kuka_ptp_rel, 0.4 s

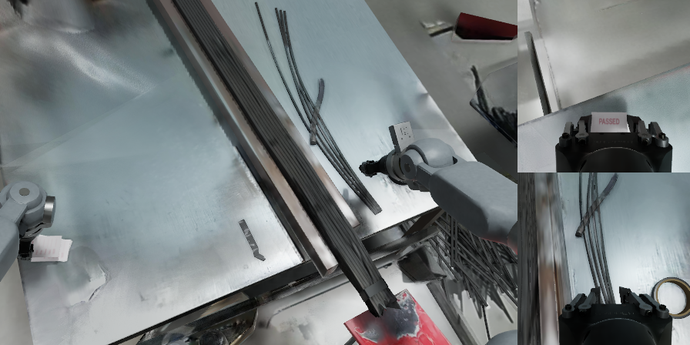R joints -131 -50 62 81 126 -30 2, 633 -293 107, 41 17 -90, 27 -96 -6, 29. L joints 158 19 -98 -82 -165 -19 -74, 458 586 50, 0 40 -92, 100 0 0, 55. Camera 111 4 1197, 43 -1 -90, -3 -100 0

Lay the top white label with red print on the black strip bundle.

R: PTP_REL {A1 -3.86, A2 1.43, A3 -7.19, A4 -12.69, A5 -9.83, A6 0.90, A7 -15.66}
R: GRIP(29.7)
L: GRIP(49.6)
